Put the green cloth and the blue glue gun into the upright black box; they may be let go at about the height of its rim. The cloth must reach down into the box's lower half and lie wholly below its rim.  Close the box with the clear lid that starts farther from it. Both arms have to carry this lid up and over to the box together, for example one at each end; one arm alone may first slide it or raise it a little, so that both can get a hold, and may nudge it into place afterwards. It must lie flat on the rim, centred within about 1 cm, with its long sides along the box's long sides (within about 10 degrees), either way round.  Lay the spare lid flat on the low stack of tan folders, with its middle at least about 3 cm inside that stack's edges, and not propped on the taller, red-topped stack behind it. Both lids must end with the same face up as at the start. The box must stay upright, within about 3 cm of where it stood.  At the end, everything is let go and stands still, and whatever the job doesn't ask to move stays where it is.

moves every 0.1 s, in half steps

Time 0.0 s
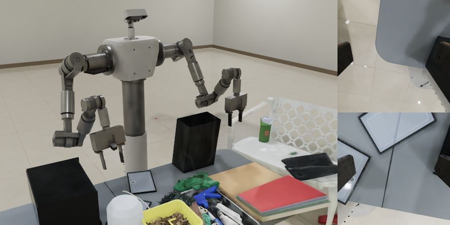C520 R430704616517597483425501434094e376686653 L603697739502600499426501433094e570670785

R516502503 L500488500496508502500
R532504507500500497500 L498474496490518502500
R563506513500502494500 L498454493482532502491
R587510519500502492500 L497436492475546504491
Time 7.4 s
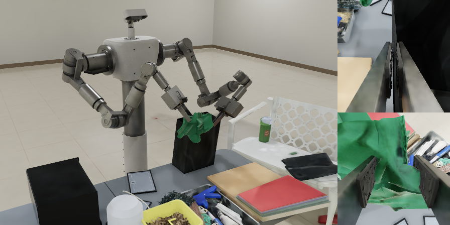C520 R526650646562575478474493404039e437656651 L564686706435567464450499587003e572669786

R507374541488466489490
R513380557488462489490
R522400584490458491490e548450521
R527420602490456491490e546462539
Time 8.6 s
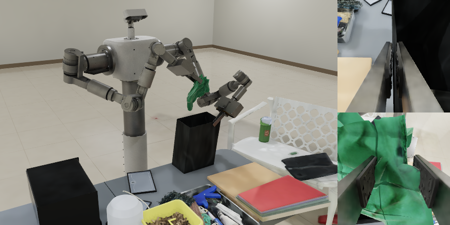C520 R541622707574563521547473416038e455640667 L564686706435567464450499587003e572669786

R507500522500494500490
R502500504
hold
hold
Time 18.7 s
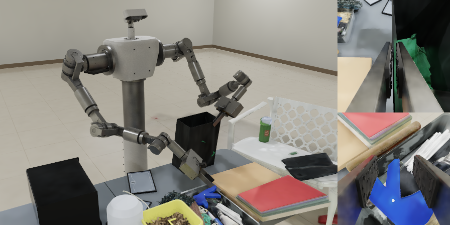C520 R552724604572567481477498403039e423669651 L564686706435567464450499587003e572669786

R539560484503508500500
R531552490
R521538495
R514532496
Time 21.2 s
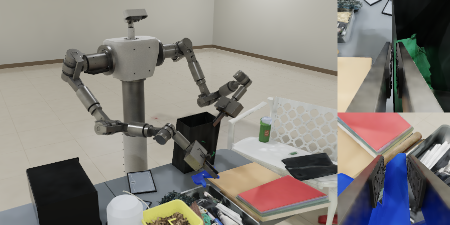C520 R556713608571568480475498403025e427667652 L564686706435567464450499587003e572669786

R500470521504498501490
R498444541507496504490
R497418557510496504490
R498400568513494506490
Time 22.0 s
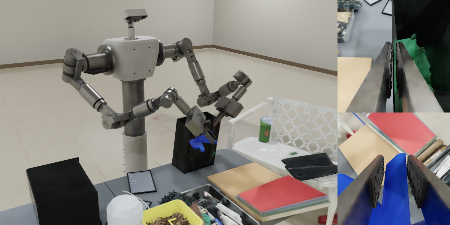C520 R555675635565576498481513403025e438656654 L564686706435567464450499587003e572669786

R496406598515492508490
R495420611515492508490
R495432619516492506490
R493454628516492506490
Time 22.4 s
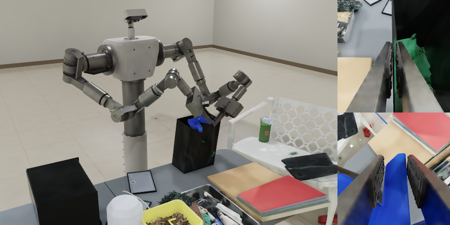C520 R554659660561579510485524404025e447648660 L564686706435567464450499587003e572669786

R495468632515492508490
R492486638516492509490
R492498638515492508490
R493506636513494506490
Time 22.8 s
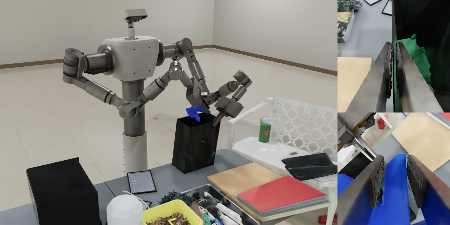C520 R552656688556580522488534407025e452647671 L564686706435567464450499587003e572669786

R492508638513494506490e507502528
R493526625513494506490e500504500
R493540612510492507490
R495564563506496505490
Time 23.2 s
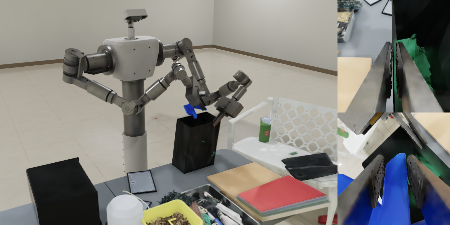C520 R550663714550580532491542410025e452649675 L564686706435567464450499587003e572669786

R497588519
R499594504499500504490
R499592501
R500568500
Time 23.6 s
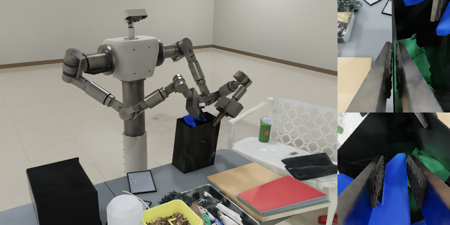C520 R550682716548582531490541409025e447657677 L564686706435567464450499587003e572669786

R499548499e486514485
R500522500499500501526e495502485
R499506499499500501526
R500500500500500500517
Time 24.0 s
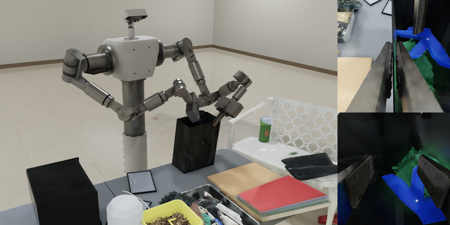C520 R550687715548582531489540409050e446658675 L564686706435567464450499587003e572669786

hold
hold
hold
hold
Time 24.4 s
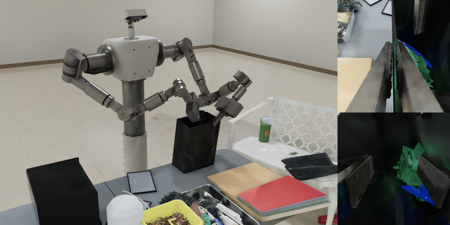C520 R550687715548582531490540409050e446658675 L563686706435567464451499587003e572669786

hold
hold
hold
R494486495 L500500500500500500527
R487470494497498503500 L500500500500500500527
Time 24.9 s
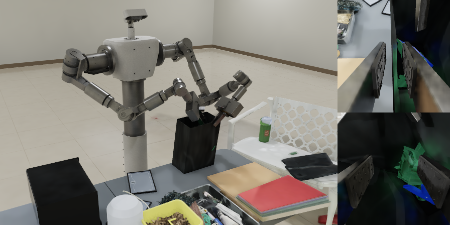C520 R550685715548582531490540409050e446658674 L564686706435567464452501588023e572669786

R472444483493496505500 L503490503501498501513
R463422475493494505500 L509478505
R443430449492492506506 L517460499504494498500
R424444426489490506506 L524448494510490498500
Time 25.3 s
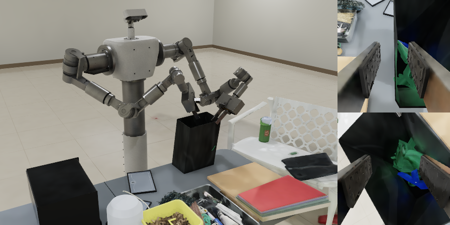C520 R539670707542586529493535406055e448652667 L566680706437568463449498586029e573666783

R416472411489490506500 L513470455520478496506
R414496404489492506500 L501496421531464493506
R411506402491494508506 L495506407535462491500
R413510406491492508506 L495510407535462494500
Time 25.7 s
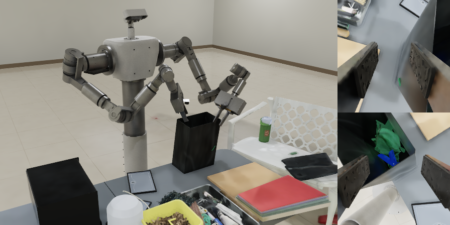C520 R520668687536590524498527404061e441653653 L567679690449579466428483567035e572659771

R409522410489492506500 L482520409535460494505
R406532416489492509500e444536466 L471530412535460491505
R404550430489492509506e439546481 L453544426531464493505
R403562443491492508506 L441558440527468494500
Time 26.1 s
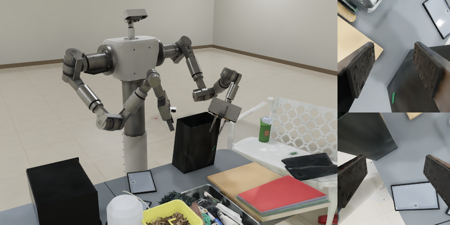C520 R500676671530593519504519402066e428661645 L560687673463589474411474538042e563653756

R404576454491492508500 L434568454524474494505e463500472
R407584463491492508500 L429570466520478496500e471506485
R409592472491492508505 L429574477514480496500
R411596479491492508505e403556507 L427576483511482497500
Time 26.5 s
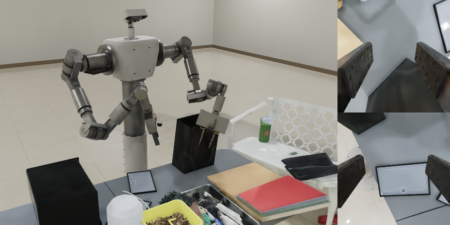C520 R480695664523596514510512401071e408672641 L545703666470593481406473519047e554655752

R413596481491492508500e400550510 L426578490511484497505e467522500
R413596481491494508500 L423576493510486498505e478518504
R411596482491492508506 L425576494510486498505
R411596479491492508506 L426578496510486498500
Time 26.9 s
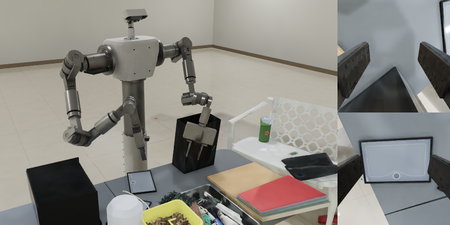C520 R462715660518598508516505401077e386681642 L529720664473595485404474506054e546659752

R420586485492494509500 L425574494510488498500e468508493
R428576487493494507500 L425574494508486500500e477498490
R451552489495496503500 L440562495507488498500
R467534492497498503500 L450550496507490498500
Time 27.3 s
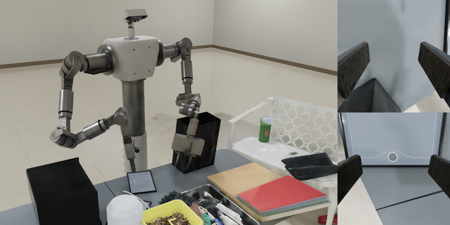C520 R449729657514599504520501402077e369683644 L515734663476596489403475495055e539660750

R484516497 L463534496504494498505
R497504500e499504510 L476520497503496500505e507488490
Re502506510 L489510498e517488493
hold
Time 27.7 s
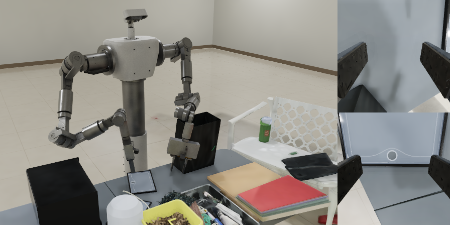C520 R448730657514599504520501402077e368684645 L510738662477597490403476493059e538658748

hold
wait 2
R502504507500510500500
R501508514500520503500
R502514531502536504500
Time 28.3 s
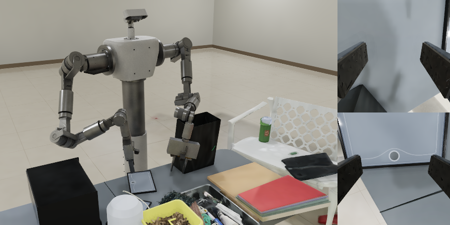C520 R448732659513599502508501400077e369686649 L510738662477597490403476493059e538658748

R507518544503552503500
R507524552503560505500
R506526559505566507500
R506526562504568504500
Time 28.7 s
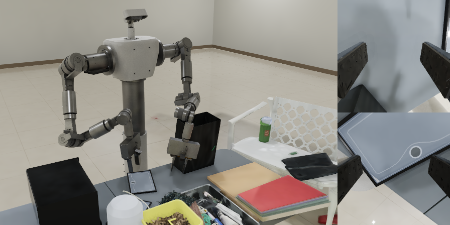C520 R450737670510600499460503408077e373692665 L510738662477597490403476493059e538658748

R505526561504568504500
R506526562505568507500
R508526560505566507500
R508526560504566504500
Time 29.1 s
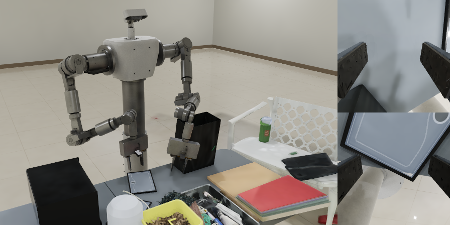C520 R451743682504600498419502441077e377695685 L510738662477597490403476493059e538658748

R506526562506566505500e516500608
R506534554505558507500e512496597
R505544548503552505500
R500542530501528501500
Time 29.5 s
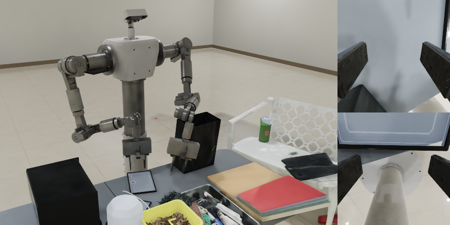C520 R452750692500600500402500479077e379694702 L510738662477597490403476493059e538658748

R501536511500506500500
R504522487
R505510470
R507504466
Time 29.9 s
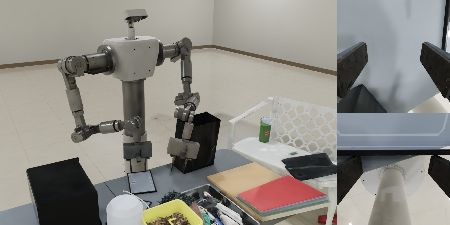C520 R453755689500600500402500480077e379694703 L510738662477597490403476493059e538658748

R507500468
R503500481
R500500494
hold
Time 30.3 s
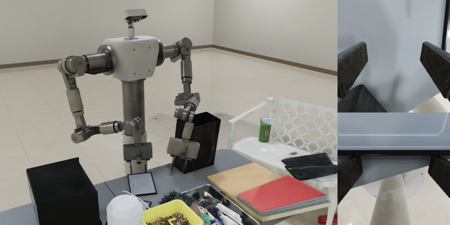C520 R454755686500600500402500481077e380695700 L510738662477597490403476493059e538658748

hold
hold
R500490500500492500500
R500482500500484500500
R500468497500466500500
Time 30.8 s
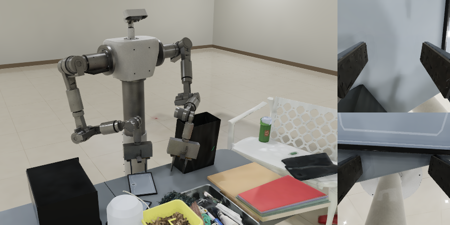C520 R454752686500600500405500470077e380695697 L510738662477597490403476493059e538658748

R498456493500452500500
R489464474500444500500
R481474456500438500500
R473488441500436500500
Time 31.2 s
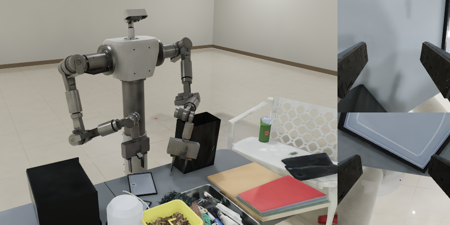C520 R451745680500600501428501431077e379694683 L510738662477597490403476493059e538658748

R469498435500436500500
R468500431499436501500
R468500431499436501500
R468500431499438499500
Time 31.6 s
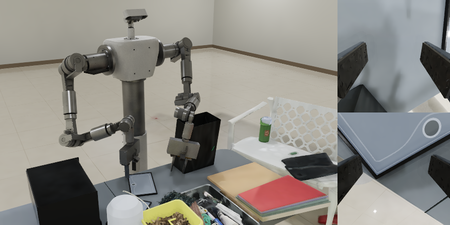C520 R444745666499600501470501404077e372691664 L510738662477597490403476493059e538658748

R466500430500438500500
R468504434500440500500
R472506438499442499500
R481524459500462500500
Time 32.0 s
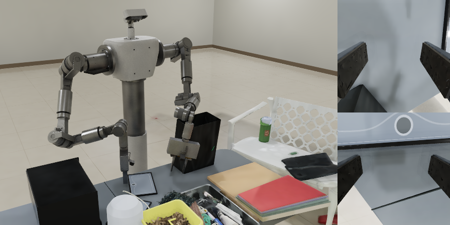C520 R438747653500600501514501401077e363686650 L510738662477597490403476493059e538658748

R489540477500484500500
R495538490499494501500e488504511
R499532499
R512522505
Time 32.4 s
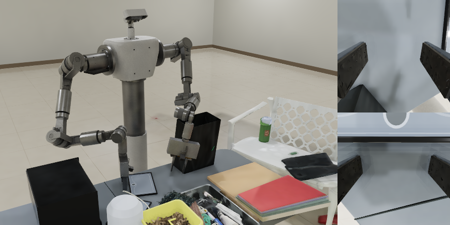C520 R437754651499600500519500402077e362686650 L510738662477597490403476493059e538658748

R523510504
R540504512501506499500
R556500518501514499500
R572498521500516500500
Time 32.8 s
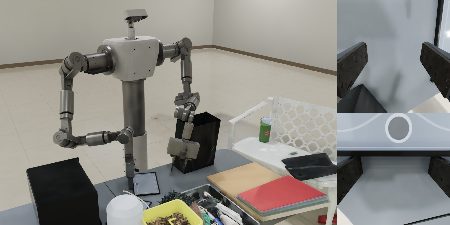C520 R447755654499600501513501401077e369688652 L510738662477597490403476493059e538658748

R582500522500518500500
R587498516500508500500
R588498506500496500500
R500500500500500500500
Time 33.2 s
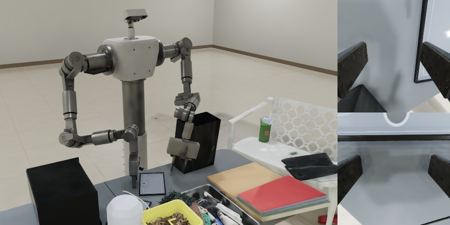C520 R450754655498600501505501400077e375688654 L510738662477597490403476493059e538658748

R500500500500500500500
R496494502
R496500499
hold
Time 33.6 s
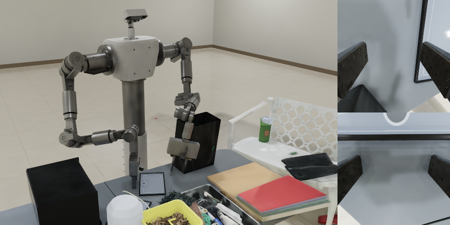C520 R450754655499600501505501400077e376688654 L510738662477597490403476493059e538658748

hold
R511502497
R521504495500500497500
R531502495498496496500
R538502496499492499500
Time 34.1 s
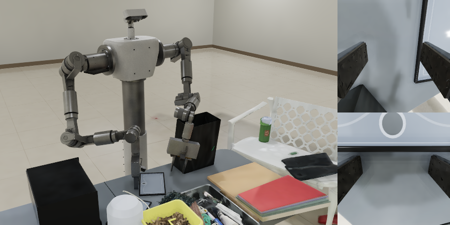C520 R454755654499600501506501400077e379688654 L510738662477597490403476493059e538658748

R545500497500492500500
R547498499500490500500
R547500502500492500500
R547500502
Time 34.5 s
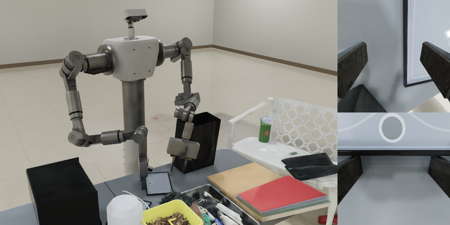C520 R464755654499600501512501401077e388686653 L510738662477597490403476493059e538658748

R545498503
R546498506
R536500505
R526498504
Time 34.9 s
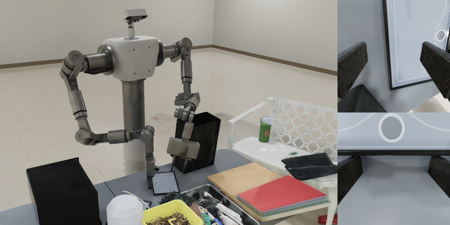C520 R472755655499600501512501401077e396684654 L510738662477597490403476493059e538658748

R513498504
R504500501
hold
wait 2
L496514499500496500500
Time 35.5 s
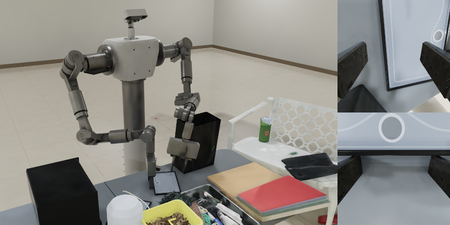C520 R473755655499600501512501401077e397684654 L510739662477597490403476492059e537658748

L490526496500494500500
L488542495501494501500
L490552493501494501500
R501498499 L493542496
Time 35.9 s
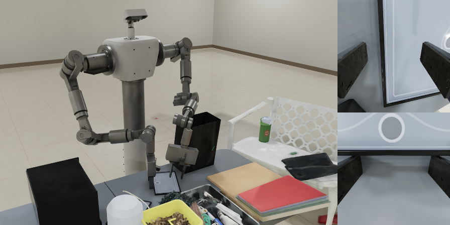C520 R473755655499600501512501401077e397684654 L508748662477597489404475487059e535657746

L499530499
R511500499 L500518500
R523500502 L500510500
R519498503 L500504500500500500492
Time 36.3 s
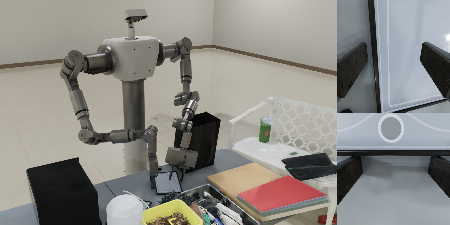C520 R476755655499600501512501401077e399683654 L508752661477597489404476487057e536655745

R510498501 L499502499500500500492
R508500500 L497502500500500500488
R510500501 L497502500500500500490
R506492500 L497496500
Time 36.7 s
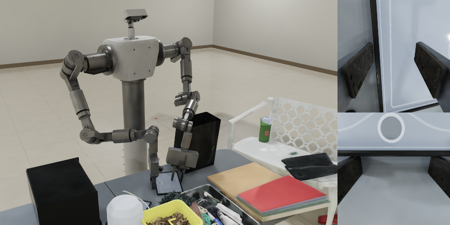C520 R476755655497600501512501401077e401683654 L509752661478597490404477488045e537655745

R503486500 L496488499
R504472501 L496472499
R504460501 L496458499
R504454498 L496454499e500510508
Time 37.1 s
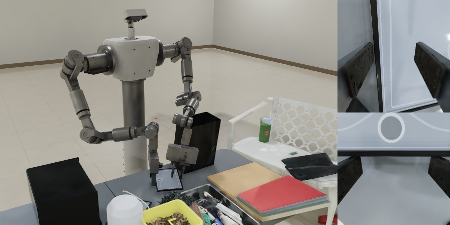C520 R476748655497600501512501401077e402682653 L509746661478597490404477487045e538655746

R504452498 L496452499e499510507
R503462500 L496464499
R504474501 L496476499
R504486501 L496488499
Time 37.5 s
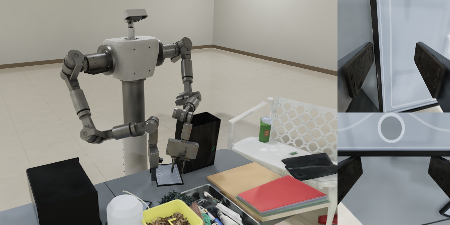C520 R476742655497600501512501401077e403681652 L509739661478597490403477487045e539656746

R503496500 L496496499
R504498501 L496498499
R504498501 L496498499
L496498499
L496500499
L496498499
R503500500 L496498499
R503500500 L494498500
R504498501 L496498499
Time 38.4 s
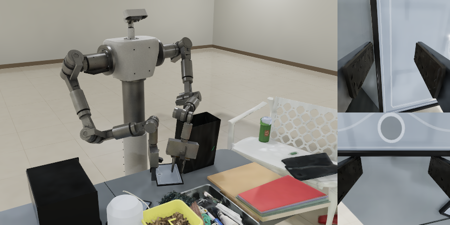C520 R476741655497600501512501401077e404680651 L509739661478597490404477487045e539656746

R504498501 L496500499
R504498501 L496500499
R503498500 L496498499
L496498499
R504500498 L496500499
R519494485 L511494485
R537488471500500497500 L527486470
R571478451501502490500 L561476450497498500500
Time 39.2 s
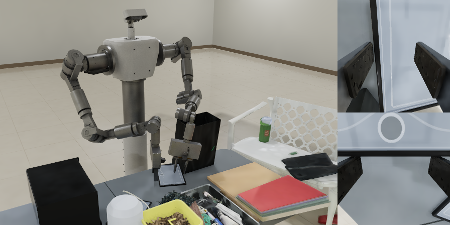C520 R482740650499600501513501401077e407678650 L515738657478597490403477488045e540651743

R597472437501502484500 L588472434493498499500
R623474444504500471500 L616468440487494499500
R638478454506498460500 L631470453483490498500
R638486478507496453500 L629484481487490499500
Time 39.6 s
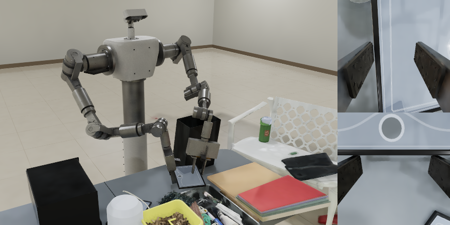C520 R507736639522597504515501401077e414673647 L540732647480596480404477486045e551638739

R632494497508494449500 L623492503494490500500
R623502516510494450500 L613500521499490501500
R614508529510494453500 L602504533499490501500
R600514538509494463500 L590514543500492500500
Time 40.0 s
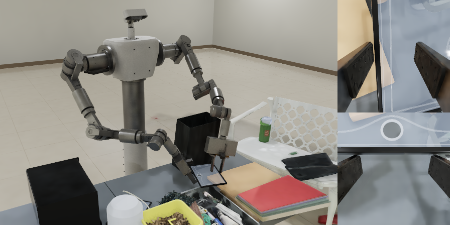C520 R533738643554583512521501402077e414675652 L565733652482596477405478480045e563638745

R589518545507494471500 L579522549501492501500
R575524548503496484500 L565528550499494501500
R562526550503498494500 L555534549494494500500
R548528543 L539538543496496502500
